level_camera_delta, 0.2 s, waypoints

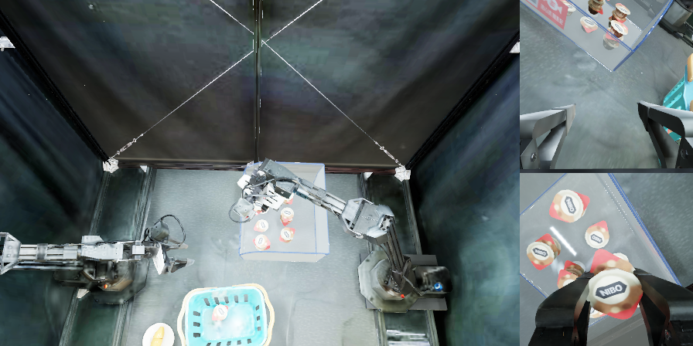R 12 1062 419, -10 99 -14, -81 0 59, 31. L -220 1123 276, 84 53 13, 40 -43 -81, 62. Camera 1238, 1 89 46, 100 -1 0

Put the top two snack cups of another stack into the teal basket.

R479486425503489505494 L500500500
